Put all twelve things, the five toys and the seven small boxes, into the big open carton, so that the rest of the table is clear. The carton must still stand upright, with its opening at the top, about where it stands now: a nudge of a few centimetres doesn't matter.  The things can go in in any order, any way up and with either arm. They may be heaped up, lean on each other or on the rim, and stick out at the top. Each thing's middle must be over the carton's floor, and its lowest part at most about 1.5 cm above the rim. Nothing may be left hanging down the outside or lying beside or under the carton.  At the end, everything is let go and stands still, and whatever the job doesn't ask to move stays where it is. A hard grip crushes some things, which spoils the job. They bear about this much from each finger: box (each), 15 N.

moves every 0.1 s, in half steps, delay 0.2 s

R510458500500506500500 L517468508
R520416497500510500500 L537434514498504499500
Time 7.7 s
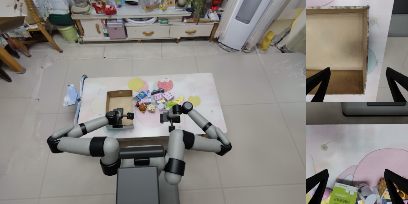C563 R526793360495600496400495496090e591731304 L439789361500600505503505400089e386703304

R557408498501532496500e515252487 L580456544501510498500
R589428495498554493500e470184470 L614500562500514500500
R620450499500570487500e441220455 L630534564496518499481e581548625
R626460501501578488500e429288448 L631532563496520499481e592540611
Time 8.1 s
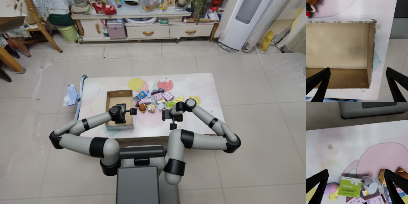C563 R532780358492600494401493513090e591706301 L450783370499600504500504400089e392705313

R619478496501574488500e441370452 L632524568498520499492
R600488501502568491500 L631526565497520498500
R583496501501564496500 L633528564497520498500
R583498501501564496500 L631530563497518498500
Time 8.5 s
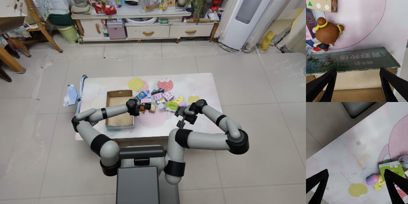C563 R552776358496600496417499556090e583674294 L470790382499600502492502400069e407713332

R583498501501564496500 L619546549497516498500
R584500499501564496500 L605558540497514498500
R587500499501564496500e499498482 L567560518497510498500
R591500499502564497500e503504482 L539550502497506498500
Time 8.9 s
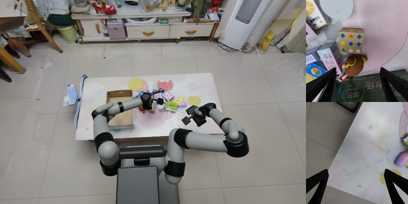C563 R571776357497600498457501590090e579669290 L493799397499600501482501402070e428722343

R594500502502560497500 L517526498
R600504498501558498500 L507510500
R584506496500544500500 L508498499
R564506496498528499500 L510496500
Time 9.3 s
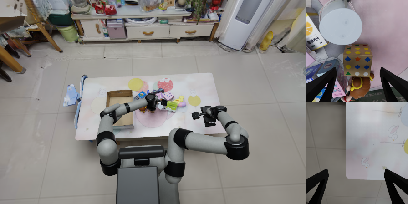C563 R589776357499600500495500600090e579669288 L497806397500600499480499402070e435727344

R524506498499512502500 L510496500
R504510495 L510498500
R495508494 L507498500
R494508495 L506498499
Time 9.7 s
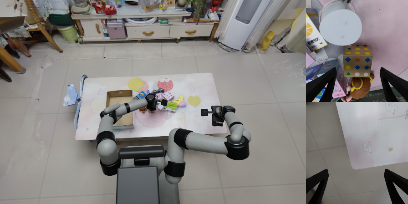C563 R601775357501600502512498599090e580669288 L497806397500600499480499402070e435727344

R495508494
R494508495
R496506495
R497504498
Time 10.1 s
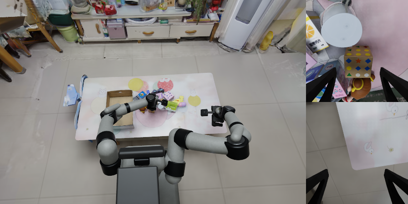C563 R600775357500600502512498599090e580670288 L498806397500600499479499402070e435727344

hold
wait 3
L500522500
L501542498
L501548496
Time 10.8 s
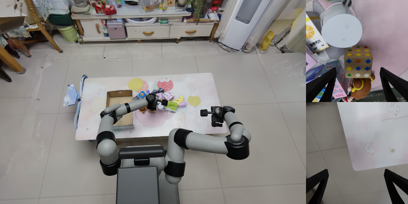C563 R600776357500600501513499599090e580670289 L498806398500600500479500402070e436727344

L499542494
L501530496499500502495
L501526496499500502495
L500520497500500500492
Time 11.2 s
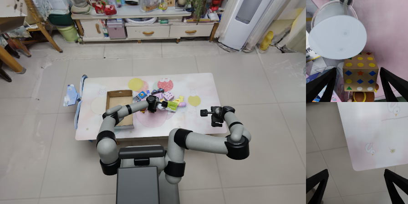C563 R600776357500600501513499599090e580670289 L498814398500600500479500402068e438731344

L498516496500500500495
L497510498500500500492
L497508498499500502492
L497506498499500502492
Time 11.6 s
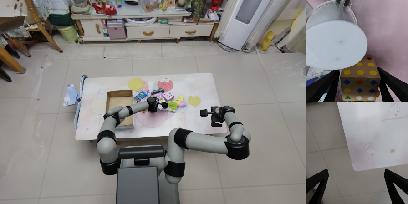C563 R600776357500600501513499599090e580670289 L499816398501600500479500402057e438733343

L497504498497500500492
L497504498497500500492
L497504498498500499495
L497504498500500500495
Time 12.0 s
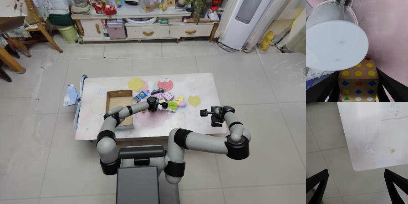C563 R600776357500600501513499599090e580670289 L499816398500600500479500402050e439733343

L498504496497500500506
L501502496
L497502498
L497502498
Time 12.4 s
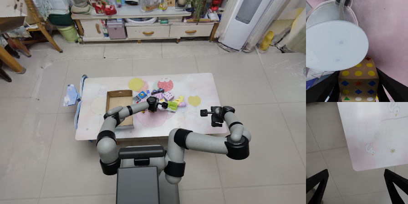C563 R600776357500600501513499599090e580670289 L499816398500600500479500402050e439733343

hold
L500486500
L500470500
L497448500
L494430508
L477414513504496501500
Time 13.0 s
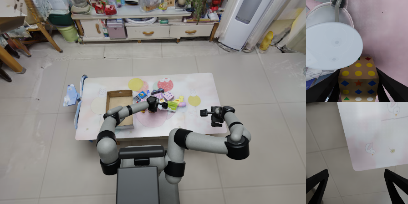C563 R600776357500600501513499599090e580670289 L499813396501600498478498402050e437730344

L461402515504494501500
L425398526504490501500
L397402532503488502500
L369428533503484502500
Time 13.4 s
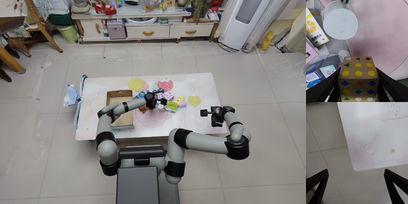C563 R600776357500600501513499599090e580670289 L493796398502600499480499402050e429722343

L362446532502484501500
L360468528502484501500
L358476530502484501500
L361490530503484500500
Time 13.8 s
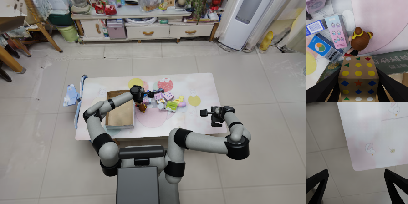C563 R600776357500600501513499599090e580670289 L466786403500600499491499400050e414713337

L363500531503484500500
L364530526502484501500
L369548526500484500500
L397576519500488500500
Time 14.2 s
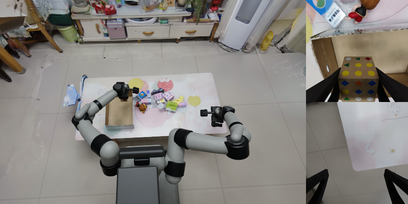C563 R600776357500600501513499599090e580670289 L439787409501600500500500400050e405712331

L421594518503490502500
L461590508
L492574507
L510546510
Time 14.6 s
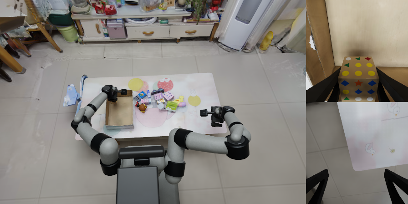C563 R600776357500600501513499599090e580670289 L420806410499600498509498400050e403719330

L512528514
L503518512
L501512511
L504502511
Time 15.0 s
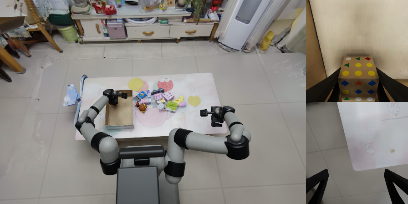C563 R600776357500600501513499599090e580670289 L421814411500600498508498400050e405725331

L503494512
L501492511503500500514
L501492511503500500513
L503492510503500500509
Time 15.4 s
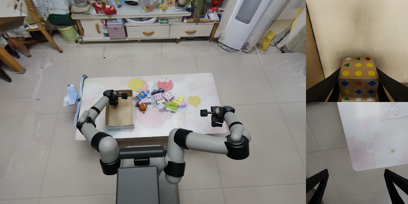C563 R600776357500600501513499599090e580670289 L421815411500600498507498400054e406726331

L502494507
L501496506
L501496506
hold
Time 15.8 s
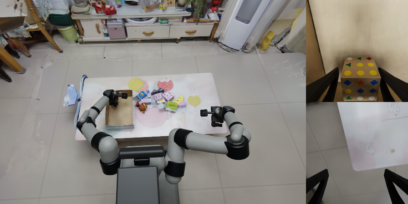C563 R600776357500600501513499599090e580670289 L421815412500600499508499400062e406726332

hold
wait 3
L506456499
L512410497501502498500
L547384488505508494500
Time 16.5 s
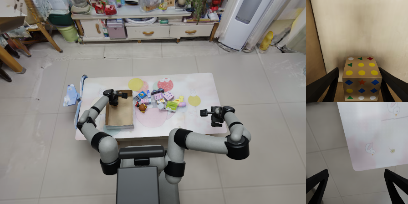C563 R600776357500600501513499599090e580670289 L422814412501600499507499400062e405725331

L569388480508512493500
L600426461510518490500
L618454454511520489500
L628478452513524487513
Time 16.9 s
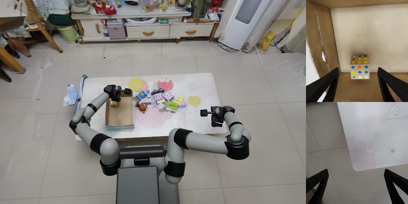C563 R600776357500600501513499599090e580670289 L438791410507600507497507400062e401715328

L628486455515524487513
L630488456518524486508
L634494454518526486500
L641498452517526488500
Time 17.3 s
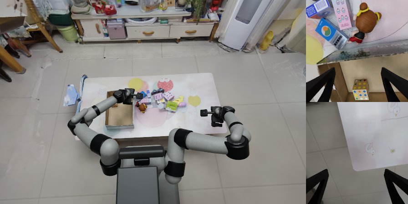C563 R600776357500600501513499599090e580670289 L463787402518597517482520404074e401715328

L641500454519526489500
L642510463519524489500
L644522467517520491500
L625552482512516494500
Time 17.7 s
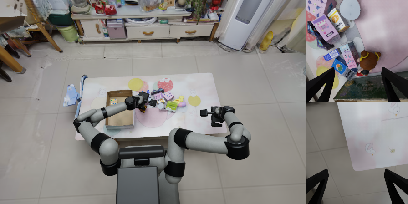C563 R600776357500600501513499599090e580670289 L492786395529592527466536413075e408721333

L603574501509514495500
L560570511504506498500
L534558506
L518528503
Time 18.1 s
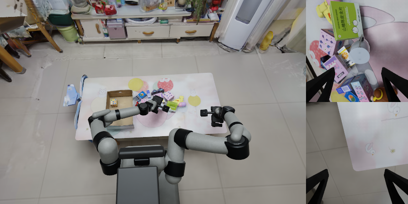C563 R600776357500600501513499599090e580670289 L511798395534589532461544419075e420730338

L507510498
L502504494
L501502496
L502502494
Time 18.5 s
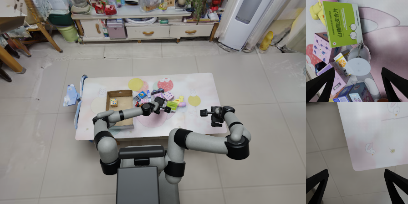C563 R600776357500600501513499599090e580670289 L513802396534589531460544419075e424734339

L501504496
L501502496
L501502496
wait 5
L505524509
L513550520
L515554519
L516538515
L516520515501502496495
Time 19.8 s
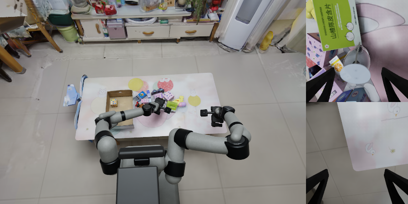C563 R600776357500600501513499599090e580670289 L514810398533589531460543419075e427737339

L512516514500502497495
L505514509500500500492
L507508508501500498493
L506500505501500498492
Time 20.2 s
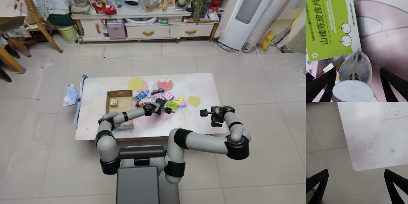C563 R600776357500600501513499599090e580670289 L516815400534589530460543419068e430740339

L502498504500500500492
L501496506500500500492
L501496506500500500492
L501496506500500500492
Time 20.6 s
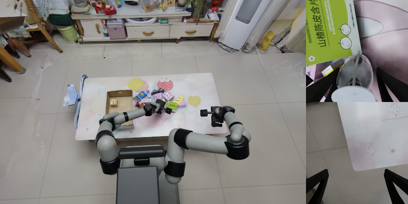C563 R600776357500600501513499599090e580670289 L516815400535589531460544419054e430741339

L502496504501500498492
L500496503500500500492
L500496503500500500495
L502498501500500500495
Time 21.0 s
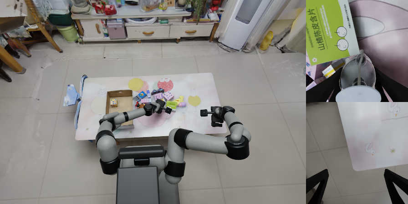C563 R600776357500600501513499599090e580670289 L516815400535589531460544419047e431741339

L500500500500500500506
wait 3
L498486493
L494474488
L491456483
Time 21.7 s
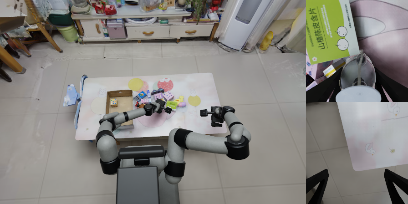C563 R600776357500600501513499599090e580670289 L517814400535588531460544420047e430740339

L481454478
L472438471
L467424467
L439412481
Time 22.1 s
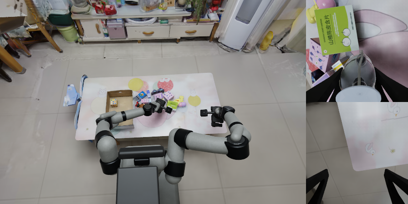C563 R600776357500600501513499599090e580670289 L516803396536588531460544420047e424735338

L412408493
L380426521
L372440538
L366462543
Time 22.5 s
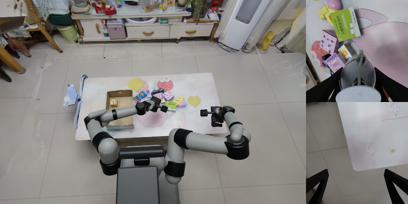C563 R600776357500600501513499599090e580670289 L505787393537588531459545420047e413725335

L368468547
L368474550
L363480554
L363500554
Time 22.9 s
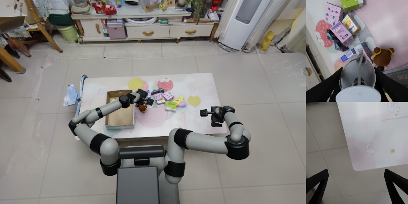C563 R600776357500600501513499599090e580670289 L481778402537588531459545421047e400715327

L369516549
L392564536
L414600527
L454622510
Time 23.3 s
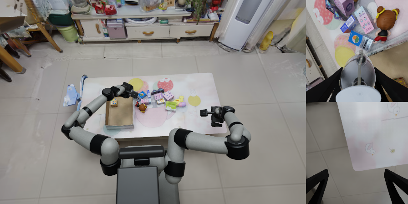C563 R600776357500600501513499599090e580670289 L452778415535588532459545421047e395715322

L497626498
L515598497
L514576498
L504550501
